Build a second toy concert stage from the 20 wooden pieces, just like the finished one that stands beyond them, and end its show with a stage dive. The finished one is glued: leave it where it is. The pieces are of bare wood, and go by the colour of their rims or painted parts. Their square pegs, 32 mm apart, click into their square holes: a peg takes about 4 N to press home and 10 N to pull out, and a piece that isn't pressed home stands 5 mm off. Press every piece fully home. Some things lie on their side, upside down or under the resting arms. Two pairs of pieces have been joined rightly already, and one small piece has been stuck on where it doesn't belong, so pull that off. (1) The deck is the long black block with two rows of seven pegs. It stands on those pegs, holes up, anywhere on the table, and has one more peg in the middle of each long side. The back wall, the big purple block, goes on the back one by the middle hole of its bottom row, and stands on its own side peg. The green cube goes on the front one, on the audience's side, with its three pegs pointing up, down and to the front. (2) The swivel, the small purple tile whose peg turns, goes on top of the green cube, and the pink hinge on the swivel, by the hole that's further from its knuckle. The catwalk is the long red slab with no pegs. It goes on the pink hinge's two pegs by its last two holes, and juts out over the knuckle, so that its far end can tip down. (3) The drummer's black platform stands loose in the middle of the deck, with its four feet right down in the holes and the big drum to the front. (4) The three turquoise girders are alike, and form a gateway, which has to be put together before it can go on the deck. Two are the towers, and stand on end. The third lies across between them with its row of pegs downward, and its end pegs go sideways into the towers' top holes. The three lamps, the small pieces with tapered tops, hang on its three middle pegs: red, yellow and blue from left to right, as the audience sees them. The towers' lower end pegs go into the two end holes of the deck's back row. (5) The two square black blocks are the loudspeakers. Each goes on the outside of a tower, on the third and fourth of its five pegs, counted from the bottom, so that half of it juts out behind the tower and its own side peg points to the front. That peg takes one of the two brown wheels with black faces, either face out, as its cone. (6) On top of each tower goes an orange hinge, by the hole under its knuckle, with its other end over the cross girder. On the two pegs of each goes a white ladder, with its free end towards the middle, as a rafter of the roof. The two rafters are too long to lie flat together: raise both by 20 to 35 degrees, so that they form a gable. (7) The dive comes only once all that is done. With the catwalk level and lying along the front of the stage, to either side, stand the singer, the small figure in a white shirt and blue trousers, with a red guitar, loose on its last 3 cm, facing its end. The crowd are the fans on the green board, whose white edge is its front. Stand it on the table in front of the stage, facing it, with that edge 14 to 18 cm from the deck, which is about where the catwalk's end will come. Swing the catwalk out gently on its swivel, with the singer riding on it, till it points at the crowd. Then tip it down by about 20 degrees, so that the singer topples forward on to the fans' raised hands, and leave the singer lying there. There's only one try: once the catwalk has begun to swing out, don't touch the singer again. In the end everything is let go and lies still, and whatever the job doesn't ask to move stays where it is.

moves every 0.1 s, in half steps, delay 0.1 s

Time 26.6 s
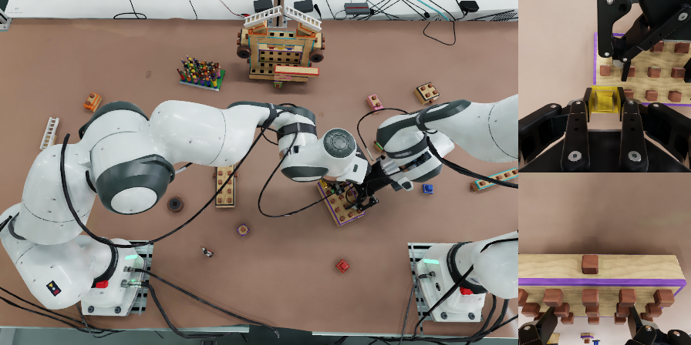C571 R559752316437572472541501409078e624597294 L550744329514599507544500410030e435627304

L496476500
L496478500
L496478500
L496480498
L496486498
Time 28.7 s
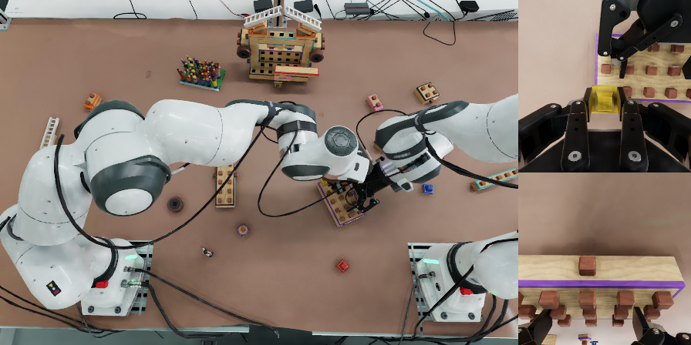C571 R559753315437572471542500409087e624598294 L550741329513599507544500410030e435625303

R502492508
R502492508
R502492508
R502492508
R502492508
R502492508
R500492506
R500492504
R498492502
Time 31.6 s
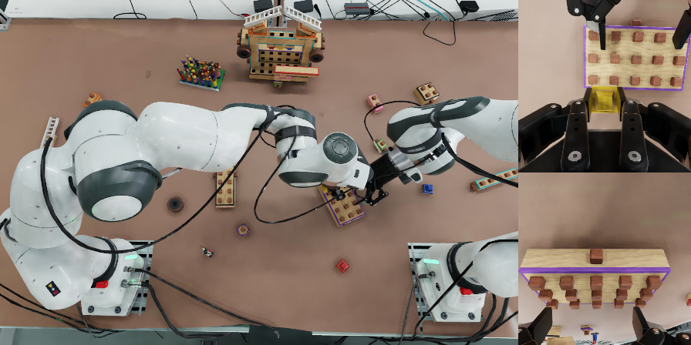C571 R564743319438572469543498410087e629594285 L548737320514599507543500410030e432620299

R546338550516504480500 L429498335500492502490
R556350560520502472500 L429496339500492500490
R573388585524502466500 L431498345500492500490
R585422607524502464500 L433500347502490500490
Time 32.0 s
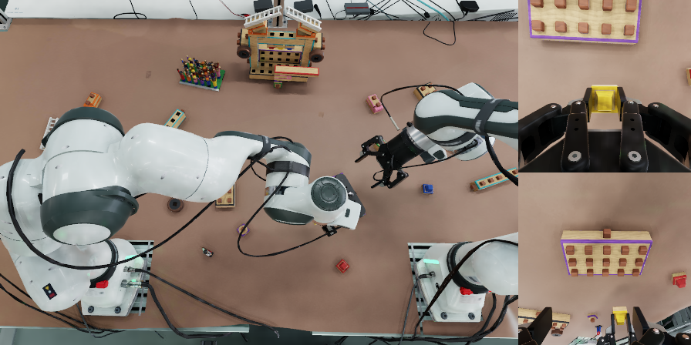C571 R572721327447580473543498410087e638590261 L539738295513599506545500410030e428611289

R591456627520502464500 L439514358502492500490
R589478637516500466500 L445530364502492498490
R581490639514500470500 L463556404502494498490
R573498639510498472500 L478576442
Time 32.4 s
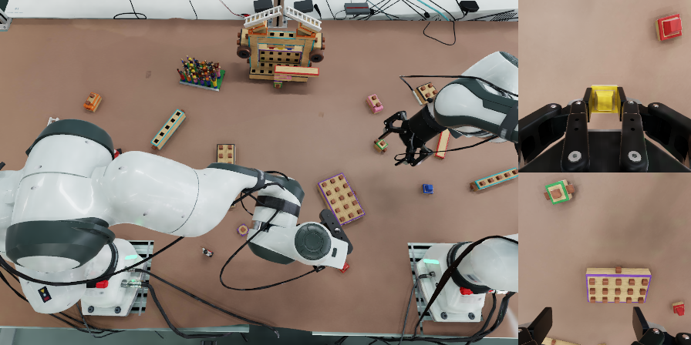C571 R591712344466593486541501409087e639590253 L528742269511599505548499412030e427607281

R559506628508498478500 L496578480
R545510620506498482500 L510576496
R529514604504498488500 L516556498
R519514590502496492500 L520536496
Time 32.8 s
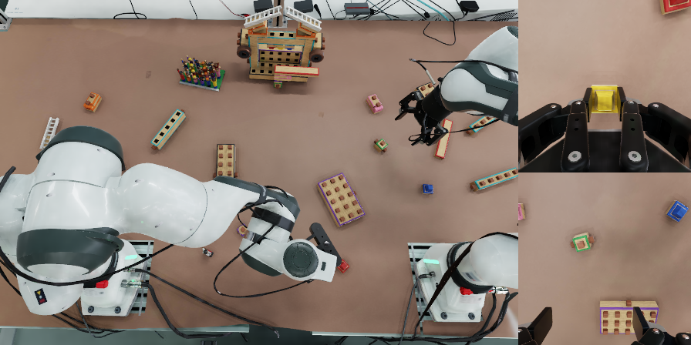C571 R601710356477597490540501409087e638590259 L525750267511599506549500413030e429609280

R503512568 L522524494
R494512552 L526520494504500496490
R488510540 L526522494504500496490
R486510534 L526526494
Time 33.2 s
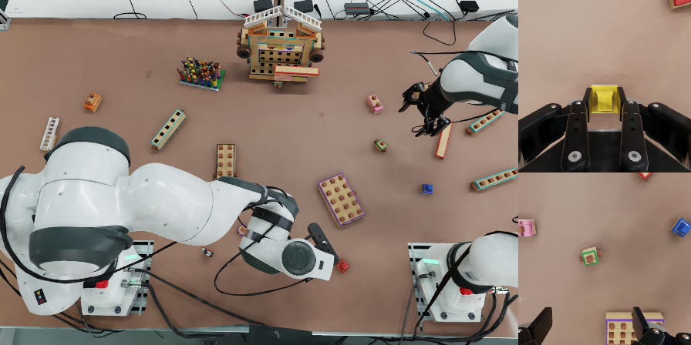C571 R604711362480598491541500409087e637590264 L524754268511599506549500413030e431611280

R486510532 L526526492
R486510530 L526526494
R488512528 L528522494
R492514520 L528520494
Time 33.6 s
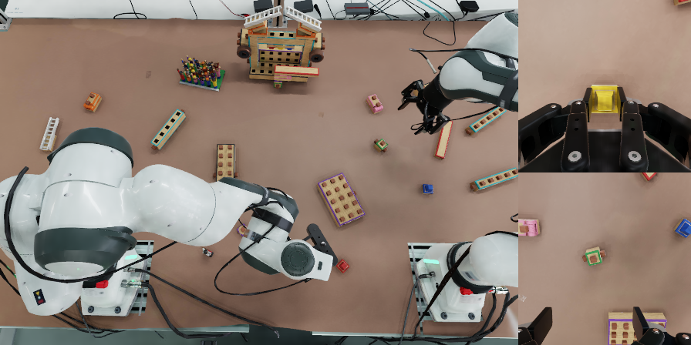C571 R604710364480598491541500409087e637590266 L524756268511599506549500413030e432611280

R496512512 L530516494
R500508504 L530514492
L530514492
R502496496 L528512492
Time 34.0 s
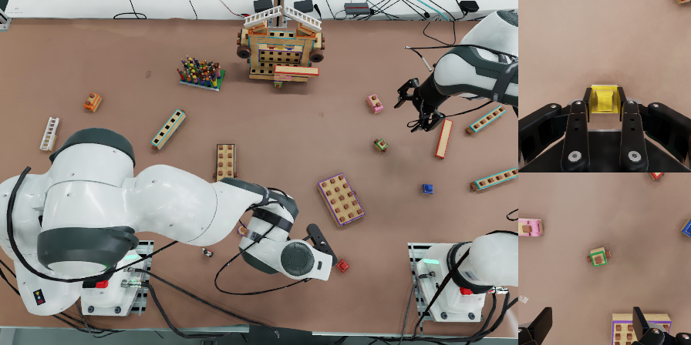C571 R603713367480597490541499409087e637590270 L524756268511599506549500413030e432612280

R502494496 L524512494
R502494494 L518510496
R502494494 L510506498
R500500500 L500500500
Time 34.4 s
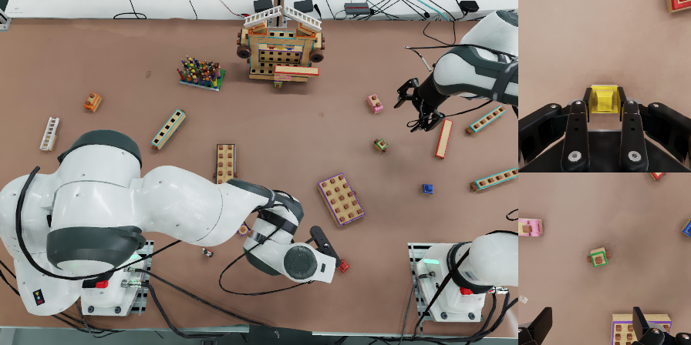C571 R603713367480597490542499409087e637590271 L527757267512599507549500413030e434614281

hold
hold
hold
hold
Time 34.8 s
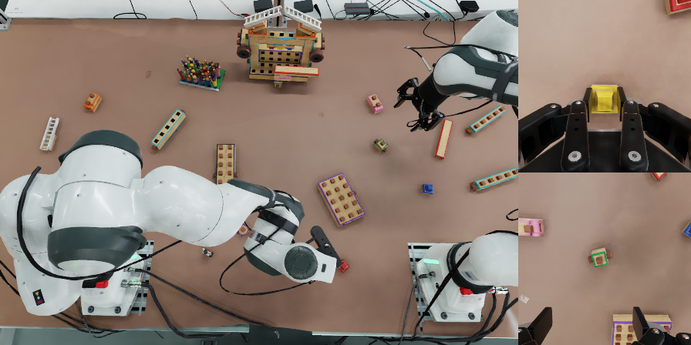C571 R602713367480597490542500409087e637590271 L527757267513599507549500413030e434614281

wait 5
L498502500
L498504500
L498504500
L498504500
L498504500
L498504500
L498504500
L498504500
L498504500
L498504500
L498504500
L498504500
L498504500
L498504500
L498504500
L498504500
L498502500500500500519
L496500500500500500519
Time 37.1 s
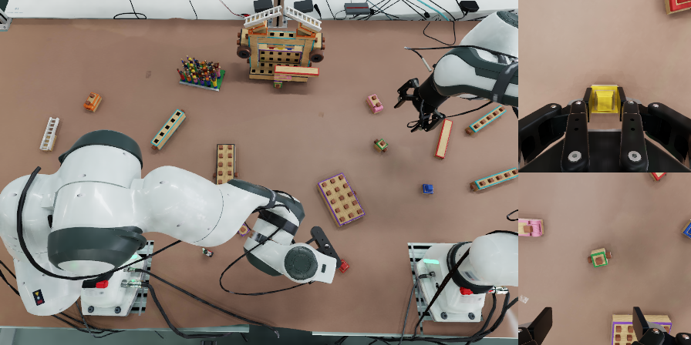C571 R603713367480597491542500409087e637590270 L527757267513599507549500413030e434614281

L496500500500500500519
L498498500500500500512
hold
L498496500
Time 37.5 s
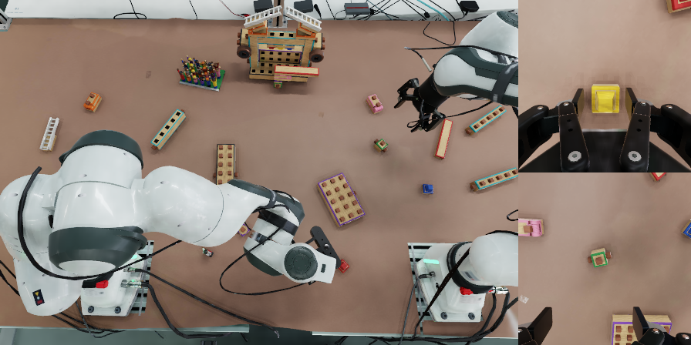C571 R603713367480597491542500409087e637590270 L527758267512599507549500413049e434614281

L498496500
L498496500
L498496500
L498496500
L498496500
L498496500
L498496500
L498496500
L498496500
R524504506498500500469 L494466500
R548508512500500498469 L490436498
R592514525500498496469 L478390508
R630522533502496494486 L464356518
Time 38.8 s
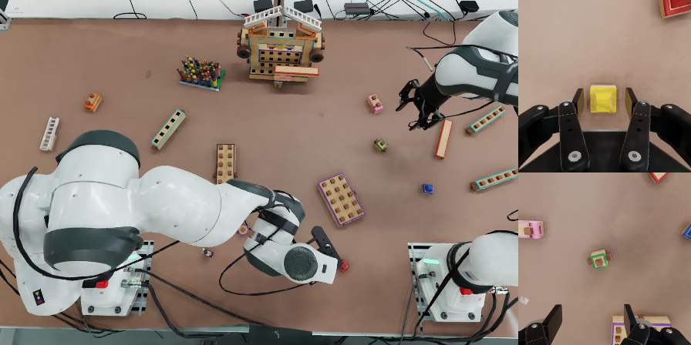C571 R606713368480598491542501409055e637590270 L528752266514599507549499413049e430610280

R656528541502494492500 L448334532498496504500
R666534545502494492500 L438324542498494506500
R666540549502494490500 L418340557498490506500
R664544553502492490500 L403358569498488506500
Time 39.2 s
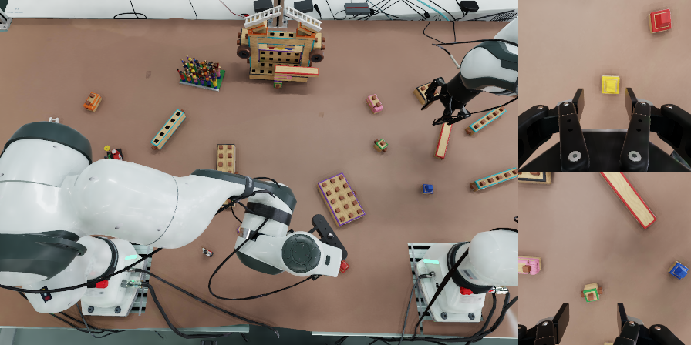C571 R627714372483598494544502410056e639590272 L525731271514599507553499415049e417601276

R662544559502492488500 L381404589496486506500
R661544563500492488500 L369440601494484504500
R663544565500492488500 L361474609494484504500
R665544565500490488500 L359490613494484504500
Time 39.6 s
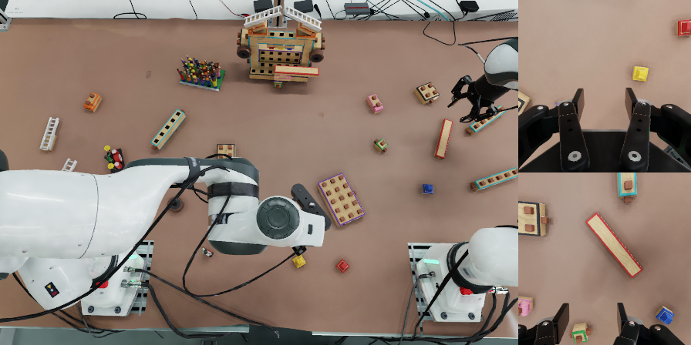C571 R650718377489599497548503412056e643591278 L510715285512599508561499421049e399593267

R669546565500490488500 L363496611492484504500
R671546563500490488500 L367494607492482502500
R674552561500492488500 L371492605492482500500
R674558561500492488500 L373490603492482500500
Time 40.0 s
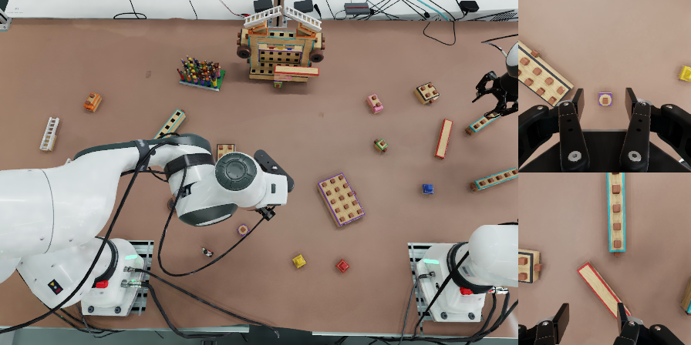C571 R674722384494600499551503414056e648593287 L490715305509599508570499428049e388591261

R658580555498492488500 L373490601492482500500
R642598551498492490500 L375488601490482500500
R606616541496494492500 L377490601490482500500
R578624533496496494500 L379490601490482500500
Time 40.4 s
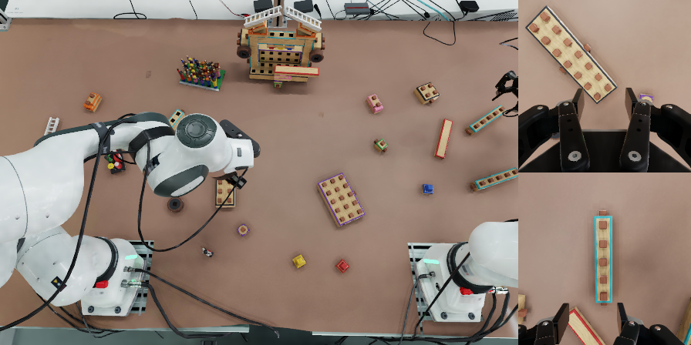C571 R695729389498600502554502416056e654598297 L470714324507599508578500438049e381590258

R550612524496498496500 L381490601490482500500
R534596520 L383492603490484500500
R524564516 L383492605492484500500
R520540514 L383492609494486500500
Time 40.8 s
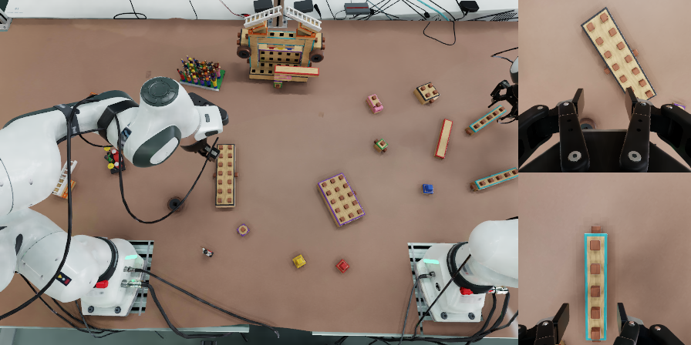C571 R700743391500600501555500417056e658604307 L451714342506600505586498449049e379590258

R518524512 L383492613494488502500
R516518512 L385492617494488502500
R516518510 L391494621492490504500
R514520508 L395498625492492504500
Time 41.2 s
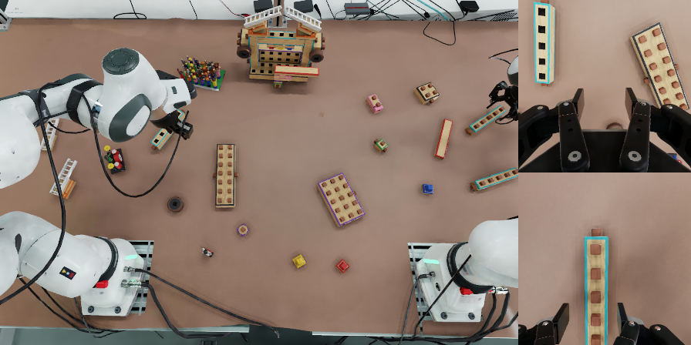C571 R701745392501600501555500417056e659606309 L431712358506600506591497459049e378590261

R510518504 L407502617492494504500
R506514502 L419504607492496504500
R502506502 L437506589492500504500
L451504574492502504500
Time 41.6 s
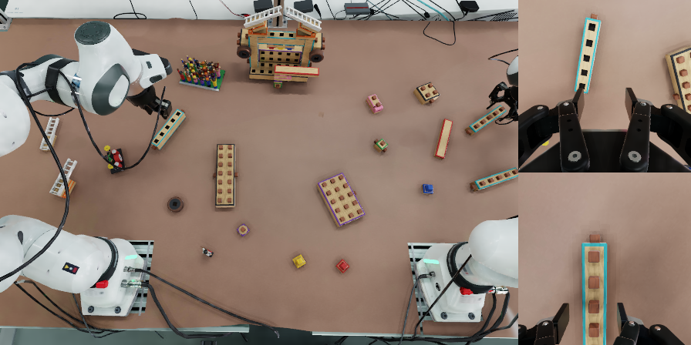C571 R703748393501600500555499417056e660608311 L415712373505600506594497466049e380590268

R496494500 L472504552492504502500
R494492498 L488502532494506502500
R494494496 L498502520494508502500
R494494496 L500500514494508502500
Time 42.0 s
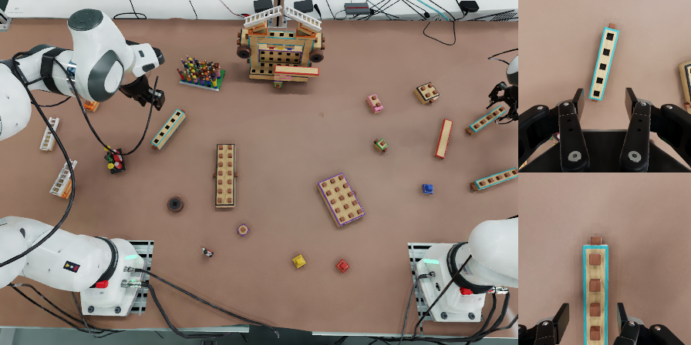C571 R703748394501600500555500417056e660608311 L411712379504600505595498469049e381591273

R494494496 L500500512494510500500
R496494496 L502500512494508500500
R496494496 L502502512496506500500
R496494496 L502504510
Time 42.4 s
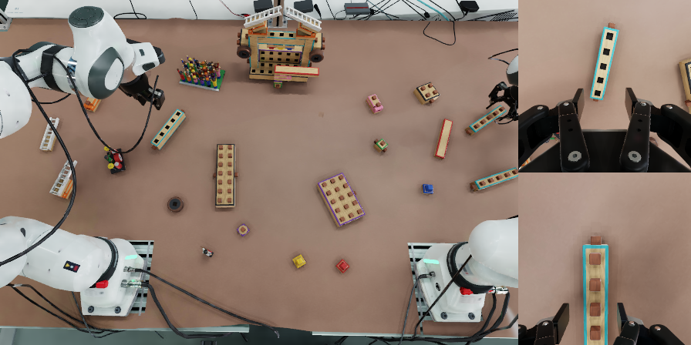C571 R703748393500600500555500417056e660608311 L410712380503600503594498466049e381591275

R496494496 L502504506
R496494496
R496494496
R498496496 L504496496
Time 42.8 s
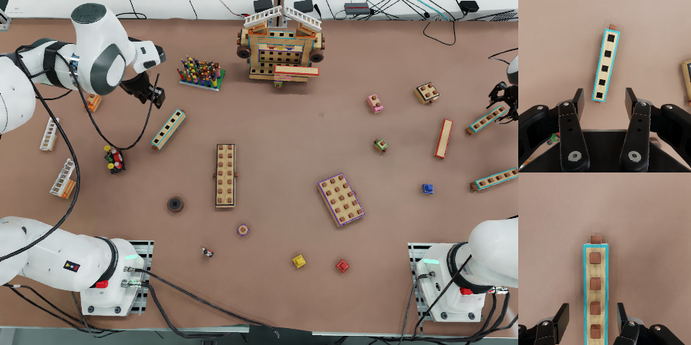C571 R703747394500600500555500417056e660608311 L410713382503600502594498465049e382591277

R498500496 L504496496
R498502494 L504496494
R498502494 L504496494
R500502496 L504496494
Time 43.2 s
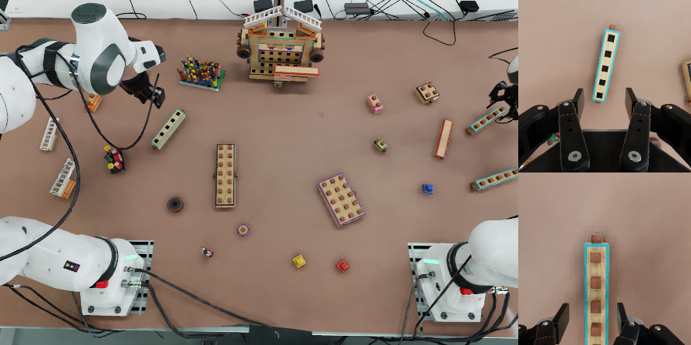C571 R703747393500600500555500417056e660608311 L410713382503600502594498465049e382591277

L504496494
L502496496
L500496496
L500496496
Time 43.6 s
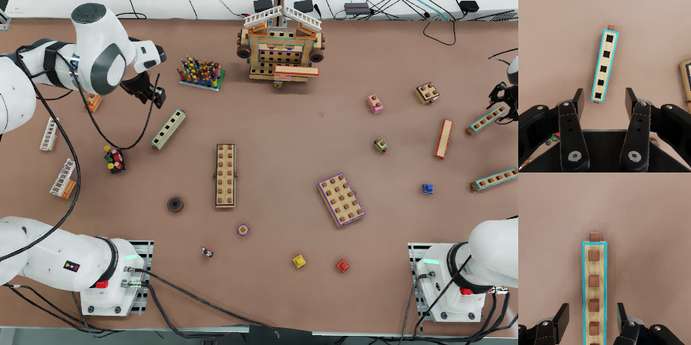C571 R703747393500600499555500417056e659608311 L411713381504600502594497465049e382591277

L498498496
L498500496
L498502496
L500504496
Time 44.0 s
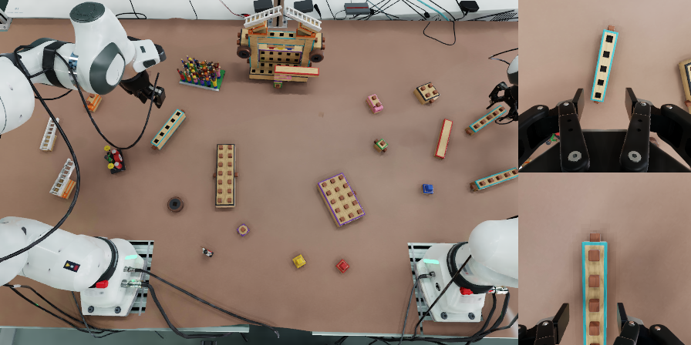C571 R703747393500600500555500417056e659607311 L411712381504600502594497465049e382591276

L500504496
L500502496
hold
hold
hold
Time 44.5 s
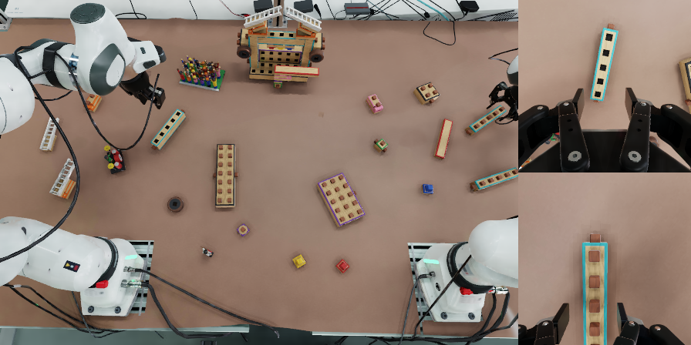C571 R703747393500600500555500417056e659607311 L411712381504600502594497465049e382591276

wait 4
R498516500
R498530500
R498546498
R498562500
R500566504
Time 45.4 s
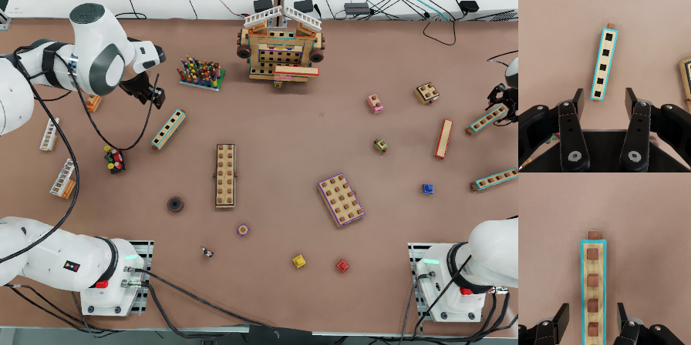C571 R702750392500600500555500416056e660608312 L411712381504600502594497465049e381591276

R500568508
R502558510
R502548512
R502534514
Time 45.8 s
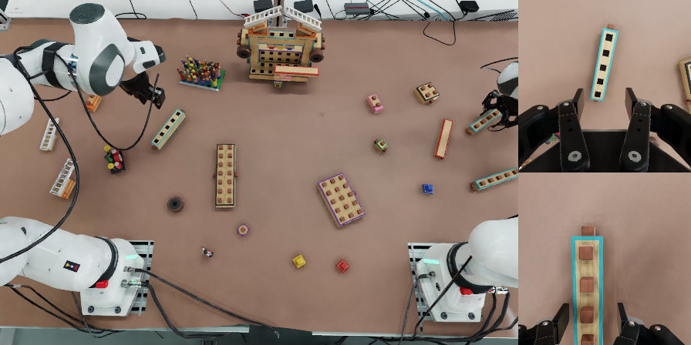C571 R702756391501600500555500416056e660610314 L411712381504600502594497465049e381591276

R502524516
R500518516
R500516516
R502516516
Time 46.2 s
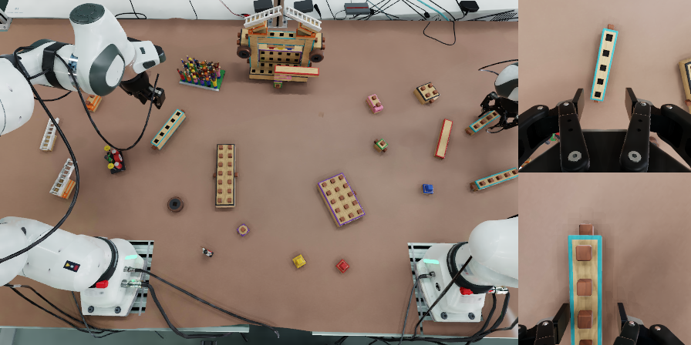C571 R702758391501600500555500416056e661612315 L411712381504600502594497465049e381591276

R502514514
R504510510
R504504504
hold
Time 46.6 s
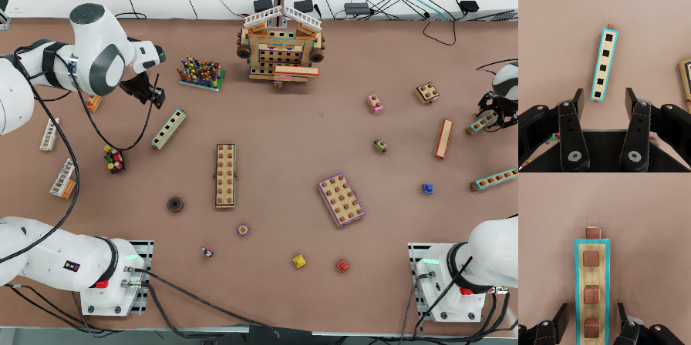C571 R702760393501600500555500417056e661613317 L411712381504600502594497465049e381591276

R502496496
R500494496
R498494496
R498494496
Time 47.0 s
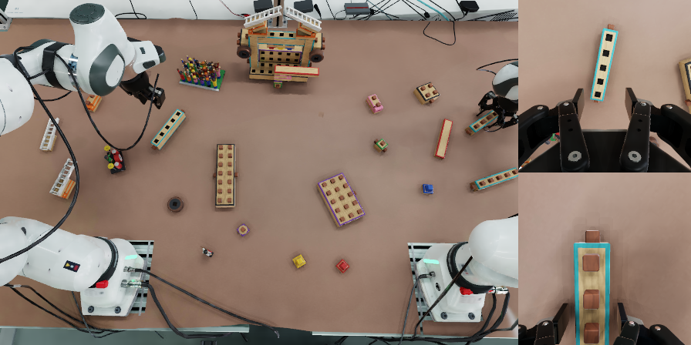C571 R702761393500600500555500417056e662614317 L411712381504600502594497465049e381591276

R496494496
R498494496
R498494496
R498494496
R498492494
R496492494
R496492494
R496494492
R496496492
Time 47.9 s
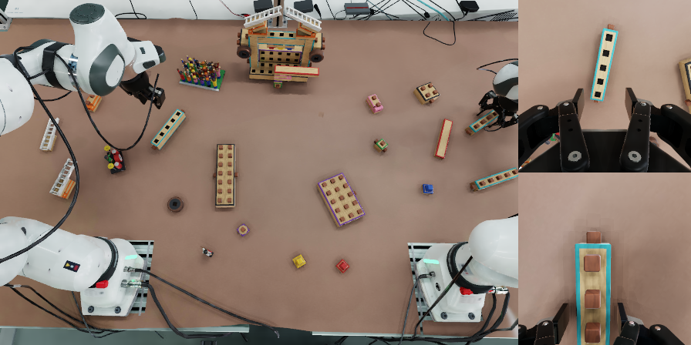C571 R702760393500600500555500417056e662613317 L411712381504600502594497465049e381591276

R496496490
R496496490
R496496492
R498498494
R498498496
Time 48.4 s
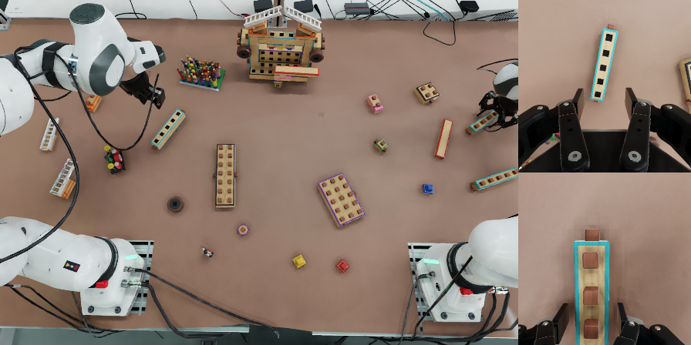C571 R702760392500600500555500417056e662613317 L411712381504600502594497465049e381591276

hold
hold
hold
hold
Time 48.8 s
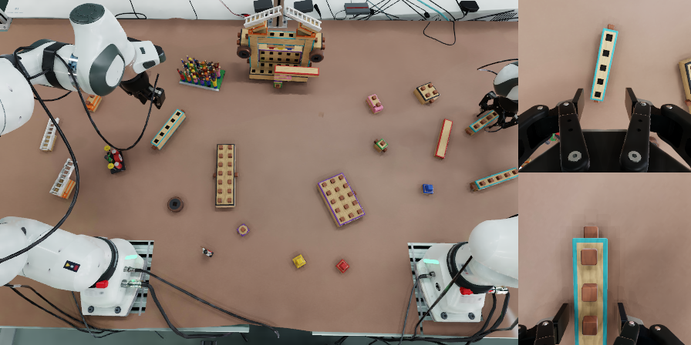C571 R702759392500600500555500417056e661613316 L411712381504600502594497465049e381591276

R502502502500500498460
R502502502500500498460
R502502502500500498460
R502502502500500498462
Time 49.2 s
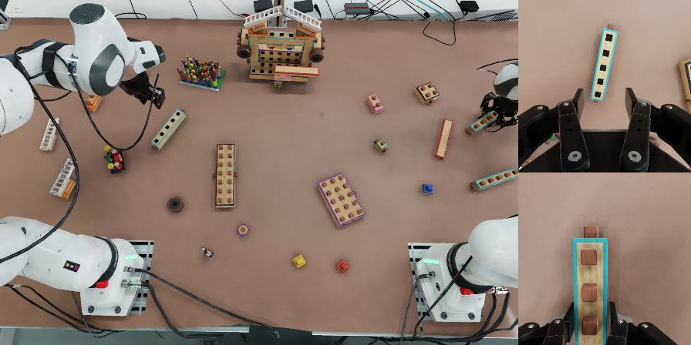C571 R702759392500600500555500417032e661613316 L411712381504600502594497465049e381591276

R502502502500500498468
R502502502500500498468
R502502502500500498468
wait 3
R504502500
R504502500
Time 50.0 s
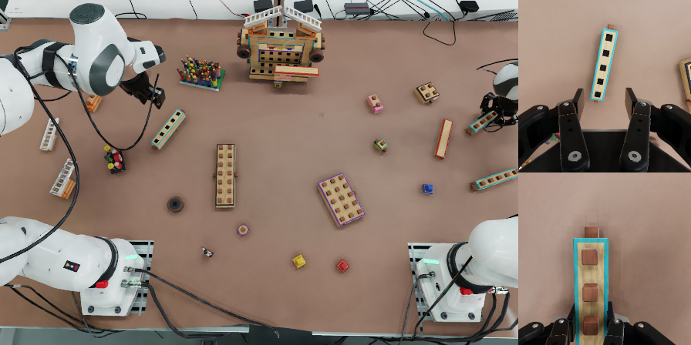C571 R701759392500600500555500417032e661613316 L411712381504600502594497465049e381591276

R504502500
R504502500
R504502500
hold
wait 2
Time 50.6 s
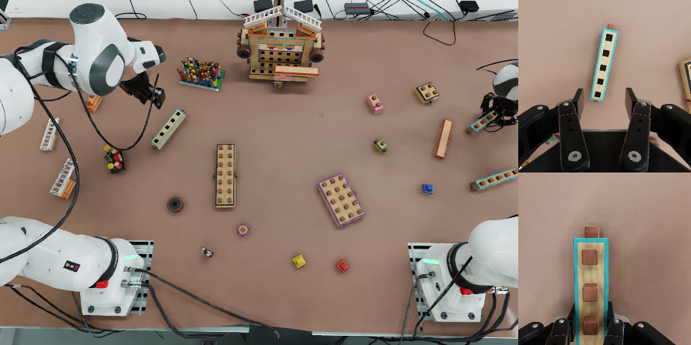C571 R702759392501600500555500417032e661613316 L411712381504600502594497465049e381591276

hold
R498470500
R496440500
R472398500500498500490
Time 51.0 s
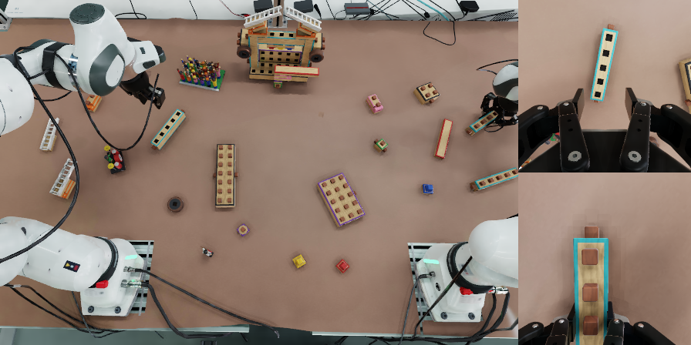C571 R702759392501600500555499417032e661612316 L411712381504600502594497465049e381591276

R446360496500496502490
R396366489500494504490
R356386481500490504490
R326428473498490504490
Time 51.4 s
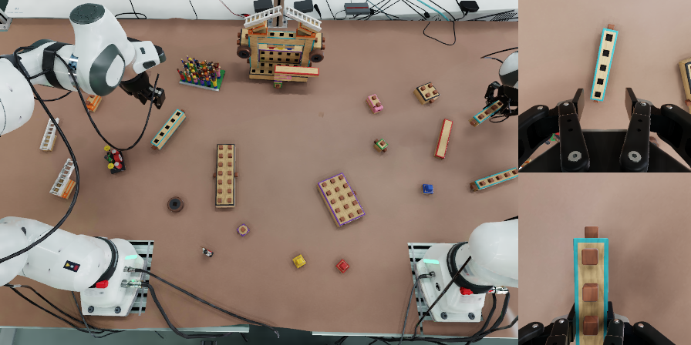C571 R693742395502600501557500418032e655605308 L411712381504600502594497465049e382591276

R314462469498488502490
R312482470498488502490
R320490475498488502490
R326488481500486502490
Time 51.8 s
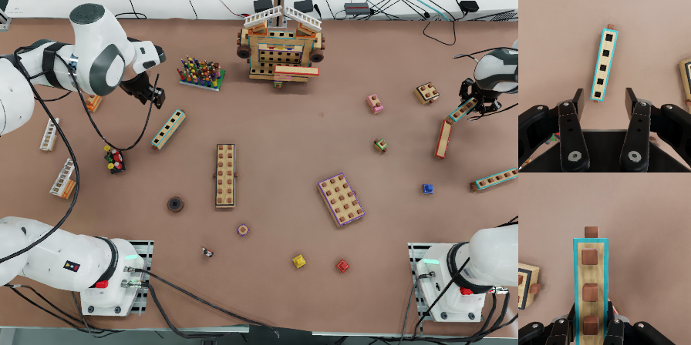C571 R667739392501600500561499421032e647599302 L411712381504600502594497465049e382591276

R330486485502486502490
R332482487502486502490
R332482487502486502490
R332480489502486500490
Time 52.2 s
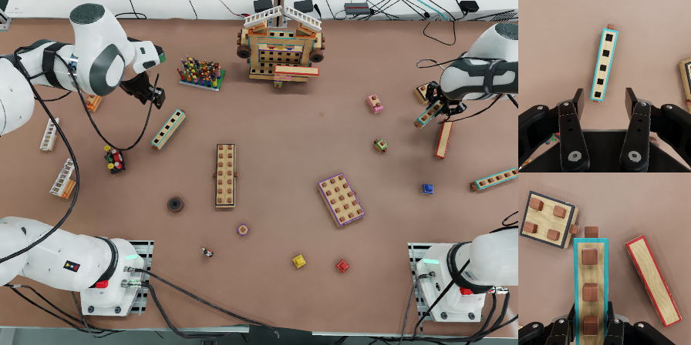C571 R640740391501600499567499426032e641598300 L411712381504600502594497465049e382591276

R332482489502486500490
R330482491502486500490
R330484493502486502490
R330484499502486502490
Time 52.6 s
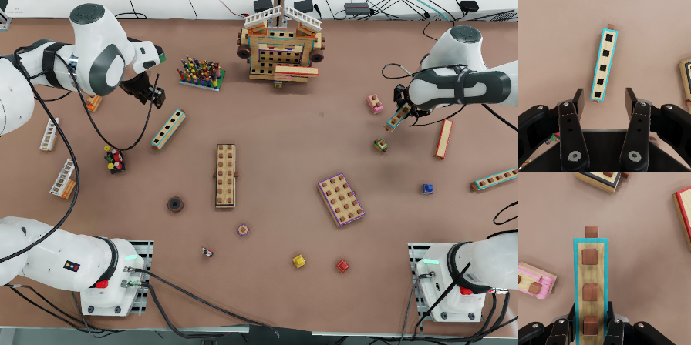C571 R614739388501600500572499431032e635598299 L411712381504600502594497465049e382591276

R330488505500486502490
R328494509498486500490
R326500511496486500490
R324506513496486500490
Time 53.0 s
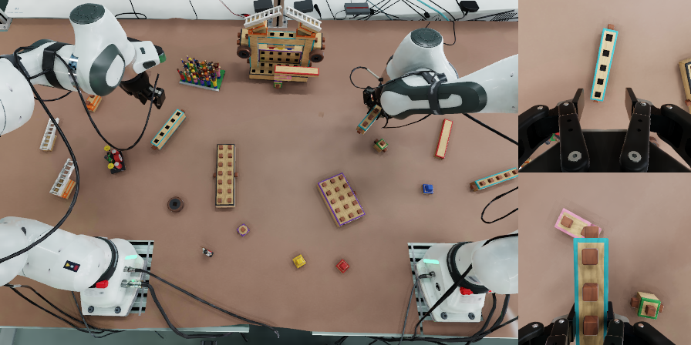C571 R585737386501600502578501437032e627600300 L411712381504600502594497465049e382591276

R322508513496486500490
R320508513496488500490
R318506513494488500490
R316506513494488500490
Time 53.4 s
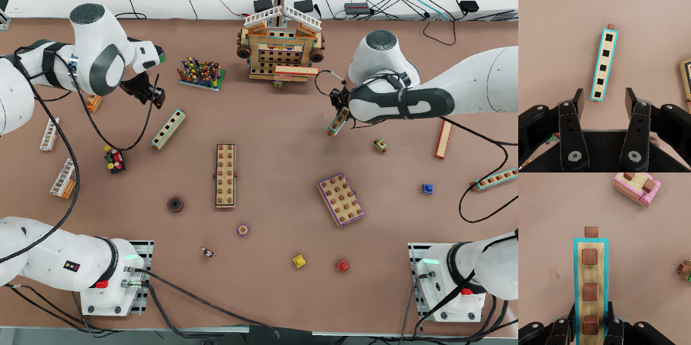C571 R558737385501600503582501442032e619605305 L411712381504600502594497465049e382591276

R316506515494488500490
R322524515496490500490
R328540515496490500490
R368570515494494500490
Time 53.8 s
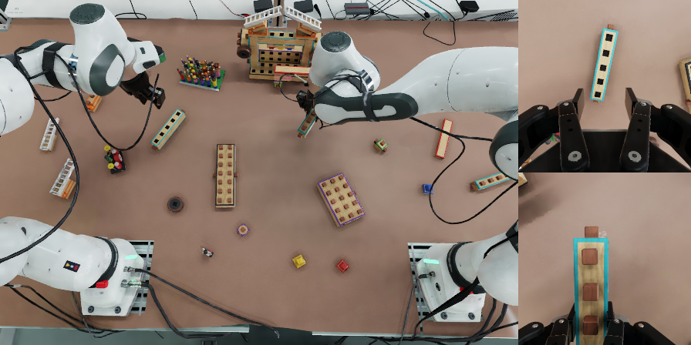C571 R533739384501600503585501448032e608613310 L411712381504600502594497465049e382591276

R404594515494496500490
R446598520
R470590522
R482562524
